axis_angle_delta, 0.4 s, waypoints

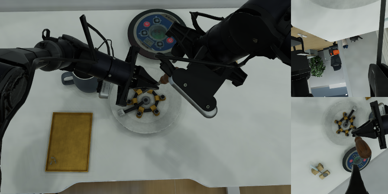R 284 -68 370, 27 22 -94, 51 79 33, 48. L 345 -14 174, -13 -85 -52, 94 -26 20, 5. Camera 8 34 863, 41 -4 -91, -5 -100 2

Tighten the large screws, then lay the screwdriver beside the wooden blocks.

right position: 0.0 0.0 0.0; rotation: -0.01 0.61 -0.79 0.2; gripper: 4.9
left position: -0.5 -0.6 0.5; rotation: -0.67 -0.04 -0.74 1.5; gripper: 0.0
